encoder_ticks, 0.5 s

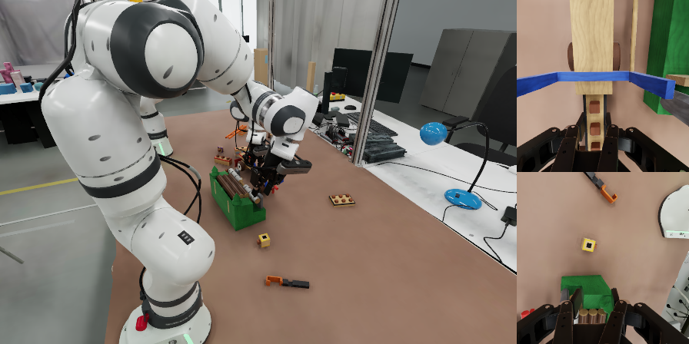R joints 32 -10 -3 -140 15 114 96, 310 -292 201, -36 10 -93, -91 -26 32, 50. L joints -39 34 -12 -102 9 130 26, 418 50 71, -5 5 -100, -99 -16 5, 32. Camera 53 -936 716, 30 79 -53, 93 -36 0
2407,1934,2010,456,2220,3344,3143,50,1600,2430,1917,887,2150,3526,2345,32

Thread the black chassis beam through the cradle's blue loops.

2407,1934,2010,456,2220,3344,3143,50,1599,2437,1918,889,2151,3532,2344,0
